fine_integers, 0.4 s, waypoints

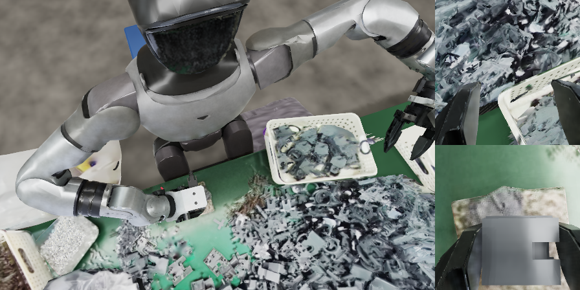R 164 -69 21, 4 57 -82, 100 -8 -1, 45. L 218 368 176, 64 -51 -58, -61 -79 2, 49. Camera 211 -34 668, -26 9 -96, 32 95 0
16440,-6930,2096,-19617,-17972,-5957,4500,21754,36772,17614,24134,-8136,12357,4874

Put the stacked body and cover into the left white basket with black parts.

16376,-6893,6386,-19659,-17959,-5893,0,21754,36772,17612,24131,-8158,12341,4934
